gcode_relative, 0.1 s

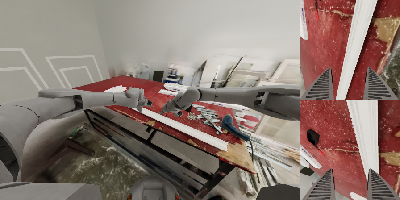R 530 -93 136, 72 15 -67, -56 71 -43, 89. L 565 105 133, 66 -1 -75, -73 24 -64, 90. Base. Camera -105 26 595, 87 1 -49, 1 -100 0

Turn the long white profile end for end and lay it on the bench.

T1 G91 G1 X-9.0 Y-3.7 Z-1.5 A-1.6 B1.3 C0.1 S89.3
T2 G91 G1 X-0.5 Y-1.0 Z-2.0 A1.3 B0.7 C-0.7 S90.0
